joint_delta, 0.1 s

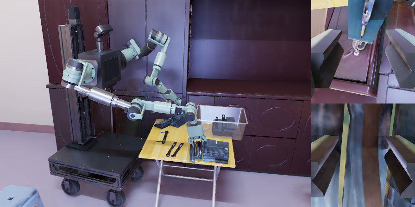R joints 163 -95 -70 -15 11 74 -96, 658 -44 45, 11 38 -92, 95 22 20, 41. L joints -38 106 -146 99 57 83 -11, 423 258 190, 24 68 -69, -97 16 -18, 39. Camera 932 -1619 905, -32 88 -34, 94 34 0

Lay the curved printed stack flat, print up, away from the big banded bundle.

R505502501505500499502498 L500500500500500500500501
